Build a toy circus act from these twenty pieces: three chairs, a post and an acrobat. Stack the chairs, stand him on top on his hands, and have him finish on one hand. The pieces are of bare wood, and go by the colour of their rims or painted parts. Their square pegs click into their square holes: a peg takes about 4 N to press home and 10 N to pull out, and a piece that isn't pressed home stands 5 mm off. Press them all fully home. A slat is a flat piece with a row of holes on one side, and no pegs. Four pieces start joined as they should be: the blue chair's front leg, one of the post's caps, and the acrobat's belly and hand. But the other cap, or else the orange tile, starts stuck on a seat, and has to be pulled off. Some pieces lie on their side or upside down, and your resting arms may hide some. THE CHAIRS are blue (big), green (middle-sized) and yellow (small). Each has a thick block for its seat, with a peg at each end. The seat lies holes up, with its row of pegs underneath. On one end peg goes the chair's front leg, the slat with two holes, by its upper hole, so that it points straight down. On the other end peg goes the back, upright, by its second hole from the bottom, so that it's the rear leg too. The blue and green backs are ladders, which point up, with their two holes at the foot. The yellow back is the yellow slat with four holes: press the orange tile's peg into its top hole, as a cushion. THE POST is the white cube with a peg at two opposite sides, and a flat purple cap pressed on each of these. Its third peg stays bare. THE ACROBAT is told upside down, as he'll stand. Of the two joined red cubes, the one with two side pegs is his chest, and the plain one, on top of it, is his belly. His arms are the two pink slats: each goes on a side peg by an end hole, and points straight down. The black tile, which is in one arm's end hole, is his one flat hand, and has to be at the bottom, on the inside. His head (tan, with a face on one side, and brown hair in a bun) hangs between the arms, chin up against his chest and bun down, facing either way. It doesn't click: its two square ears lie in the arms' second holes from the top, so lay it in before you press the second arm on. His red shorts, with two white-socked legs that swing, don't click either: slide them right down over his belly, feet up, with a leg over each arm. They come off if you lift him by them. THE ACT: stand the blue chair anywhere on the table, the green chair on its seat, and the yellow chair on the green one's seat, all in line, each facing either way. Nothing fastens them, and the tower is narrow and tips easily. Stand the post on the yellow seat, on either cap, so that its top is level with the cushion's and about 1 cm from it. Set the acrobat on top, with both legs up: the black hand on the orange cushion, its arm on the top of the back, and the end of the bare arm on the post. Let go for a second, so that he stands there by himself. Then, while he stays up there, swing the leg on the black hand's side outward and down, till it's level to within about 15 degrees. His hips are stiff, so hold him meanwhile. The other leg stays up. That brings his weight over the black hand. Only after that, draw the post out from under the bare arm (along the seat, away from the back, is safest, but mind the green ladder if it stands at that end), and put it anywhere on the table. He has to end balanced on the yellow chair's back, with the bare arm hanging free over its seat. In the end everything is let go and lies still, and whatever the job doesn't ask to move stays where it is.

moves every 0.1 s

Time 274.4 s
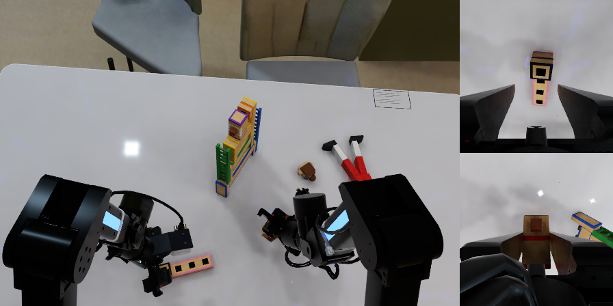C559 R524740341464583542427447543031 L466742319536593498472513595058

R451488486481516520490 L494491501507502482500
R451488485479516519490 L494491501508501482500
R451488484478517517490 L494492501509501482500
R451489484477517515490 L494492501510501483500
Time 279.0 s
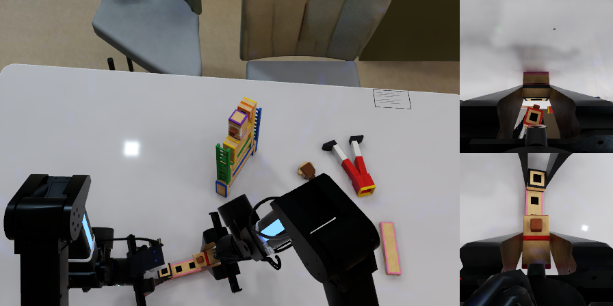C559 R487742324446584504472478593031 L465751319570569518474502597031

L498502500
L498503500
L498502500
L498502500
L498502500
L498502500
L498502500
R501504502500500503490 L498502500
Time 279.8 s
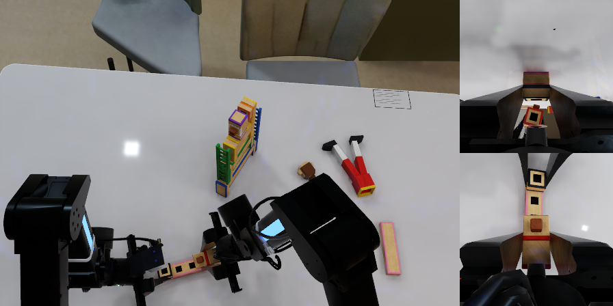C559 R486742324446584504473477593031 L465751319570569518474502597031

R502508503499500506490 L498502500
R503512501499500504490 L498502500
R505514499499499500490 L498502500
R500512494 L498502500
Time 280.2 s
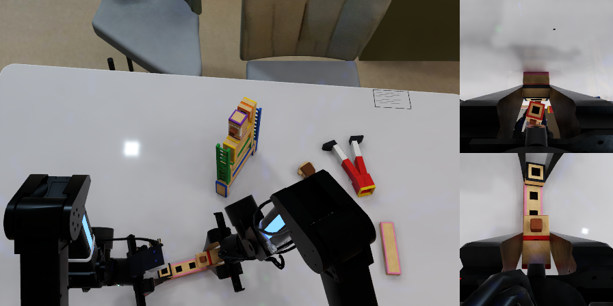C559 R488746325443582504474478594031 L465751319570569518474502597031

R498510490498499499490 L498502500
R498509490 L498502500
R500509490 L498502500
R501508492492499502490 L498502500
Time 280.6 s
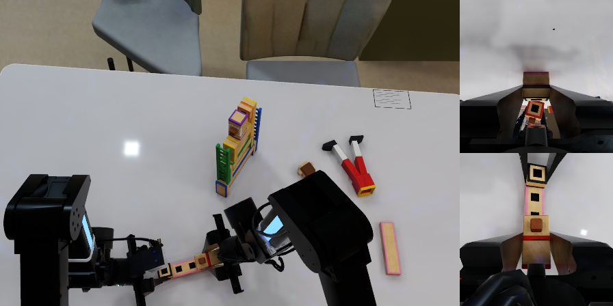C559 R487746325442581504474477594031 L465751319570569518474501597031

R501508493486499506490 L498502500
R501508494483500508490 L498502500
R501509494484499507490 L498502500
R501509495485499506490 L499502500
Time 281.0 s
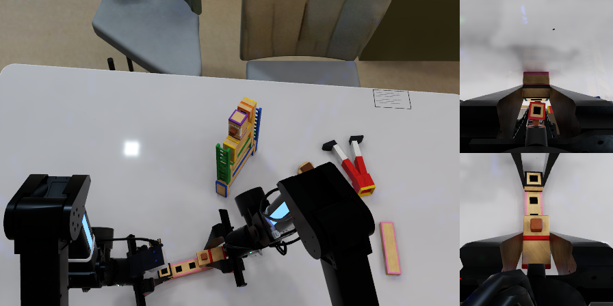C559 R487746326432572488477494597031 L465751319570569518475501597031

R501509495486499506490 L499502500
R501510495492499502490 L498502500
R504512495496499498490 L498502500
R507518493498499494490 L499502500
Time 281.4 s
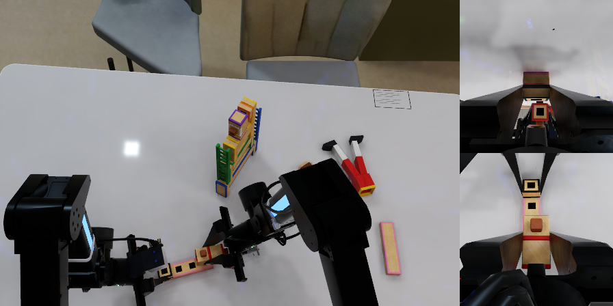C559 R486746327426565482477500597031 L465751319570569518475501597031

R510524491498500492490 L499502500
R510523491499502488490 L498502500
R510522492500503484490 L498502500
R512523492502504487490 L499502500
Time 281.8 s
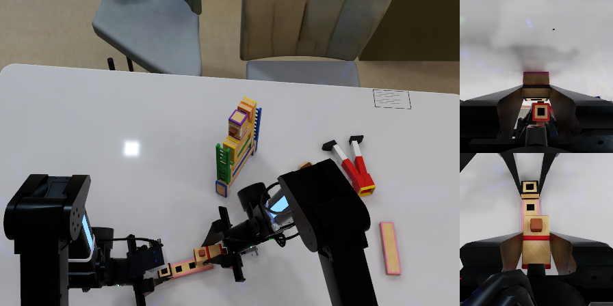C559 R485746327426565484478499598031 L465751319570569518475501597031

R513523491503504493490 L499502500
R512522493499498496490 L498502500
R512522494493493496490 L498502500
R512523492492493489490 L499502500
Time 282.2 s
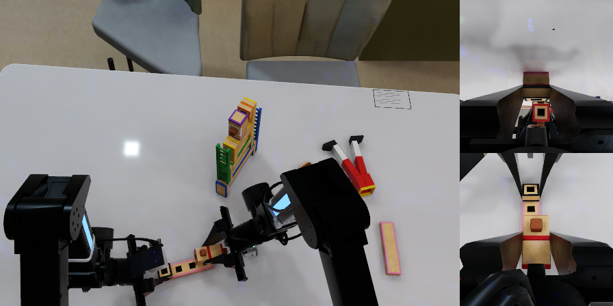C559 R486746327422559480475500597031 L465751319570569518475501597031

R511523491494495482490 L499502500
R512523491499500483490 L498502500
R514523490503504486490 L498502500
R511514493502504490490 L499502500
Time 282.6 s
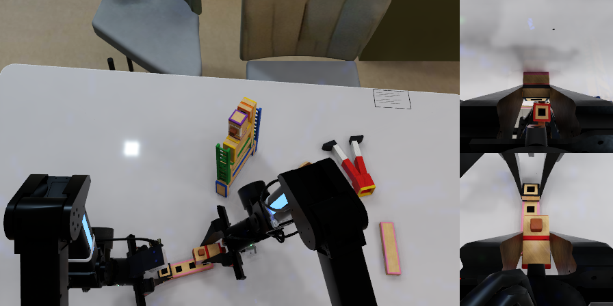C559 R485746327424562480474499597031 L465751319570569518475501597031

R507505496500502492490 L499502500
R507506495498501493490 L498502500
R507507496498501495490 L498502500
R505507495498501496490 L498502500
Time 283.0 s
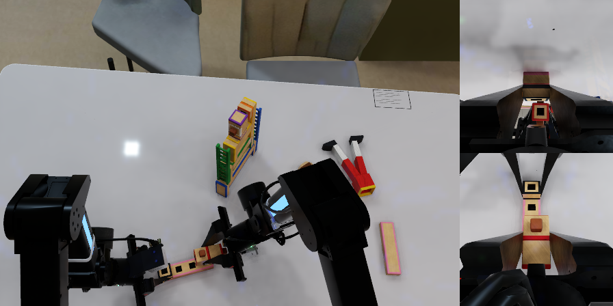C559 R486746327426565482475499597031 L465751319570569518475501597031

R505507495498501496490 L499502500
R505507496498501496490 L499502500
R505507496498500496490 L498502500
R505507497499500496490 L498502500
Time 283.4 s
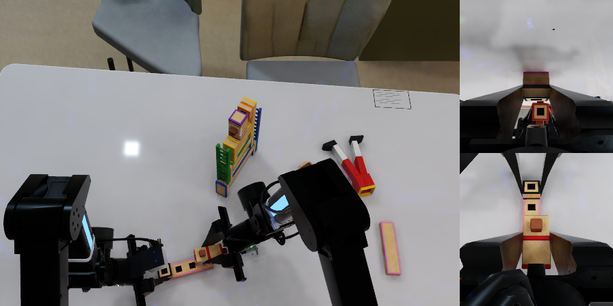C559 R486746327426565482476499597031 L465751319570569518475501597031

R504506497499500496490 L499502500
R504506497499500496490 L499502500
R504506497499500497490 L498502500
R504505498500500497490 L498502500
R504505498500500497490 L498502500
R504505498500501497490 L498502500
R503505498499501497490 L499502500
